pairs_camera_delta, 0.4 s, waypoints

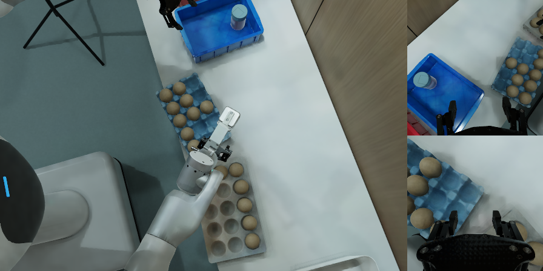R 40 28 1149, 24 -23 94, 88 46 -11, 50. L -51 -324 1072, 57 47 67, -48 86 -20, 71. Camera 1230, 0 -23 -97

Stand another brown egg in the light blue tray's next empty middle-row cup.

R: position x=+71 y=+116 z=-3 rotation rx=+0.0 ry=+2.0 rz=+10.5 grip=+1 | L: position x=+0 y=+0 z=+0
